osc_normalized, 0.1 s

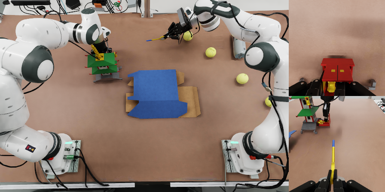R 687 -111 112, -13 82 -56, 99 15 -1, 7. L 556 302 48, -18 -2 -98, 10 -100 0, 23. Camera -81 21 1039, 35 1 -94, 0 -100 -1

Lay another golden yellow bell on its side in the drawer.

[0.000, 0.000, 0.000, 0.000, 0.000, 0.000, 0.99, 0.000, 0.000, 0.000, 0.000, 0.000, 0.000, 0.46]
